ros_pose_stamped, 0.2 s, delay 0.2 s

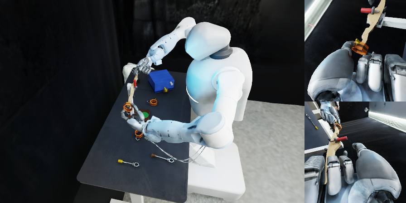R 491 -49 332, 3 100 1, -55 0 84, 32, tips -54 -73 198, -50 -110 198, -27 -76 98, -7 -80 92, 11 -87 83. L 507 222 264, 37 -88 29, 71 7 -70, 49, tips -52 68 199, -53 129 200, -22 76 100, -3 78 94, 16 85 83. Camera 309 932 973, 7 -74 -67, -100 -10 0
right_pose: {position: {x: 0.4906, y: -0.0486, z: 0.3323}, orientation: {x: -0.190, y: 0.676, z: 0.680, w: 0.213}}
right_gripper: {position: 0.0321}
right_thumb: {thumb_x: -0.0543, thumb_y: -0.0726, thumb_z: 0.1982}
right_index: {index_x: -0.0502, index_y: -0.1105, index_z: 0.1983}
right_middle: {middle_x: -0.0274, middle_y: -0.0758, middle_z: 0.0983}
right_ring: {ring_x: -0.0070, ring_y: -0.0797, ring_z: 0.0924}
right_little: {little_x: 0.0106, little_y: -0.0874, little_z: 0.0834}
left_pose: {position: {x: 0.5066, y: 0.2223, z: 0.2637}, orientation: {x: 0.104, y: 0.587, z: -0.673, w: 0.438}}
left_gripper: {position: 0.0491}
left_thumb: {thumb_x: -0.0524, thumb_y: 0.0682, thumb_z: 0.1991}
left_index: {index_x: -0.0530, index_y: 0.1291, index_z: 0.1998}
left_middle: {middle_x: -0.0221, middle_y: 0.0760, middle_z: 0.0998}
left_ring: {ring_x: -0.0027, ring_y: 0.0778, ring_z: 0.0944}
left_little: {little_x: 0.0157, little_y: 0.0847, little_z: 0.0835}

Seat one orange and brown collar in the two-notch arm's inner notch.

right_pose: {position: {x: 0.4906, y: -0.0484, z: 0.3323}, orientation: {x: -0.191, y: 0.676, z: 0.680, w: 0.213}}
right_gripper: {position: 0.0337}
right_thumb: {thumb_x: -0.0541, thumb_y: -0.0730, thumb_z: 0.1981}
right_index: {index_x: -0.0499, index_y: -0.1099, index_z: 0.1980}
left_pose: {position: {x: 0.5074, y: 0.2006, z: 0.2624}, orientation: {x: 0.104, y: 0.586, z: -0.673, w: 0.439}}
left_gripper: {position: 0.0014}
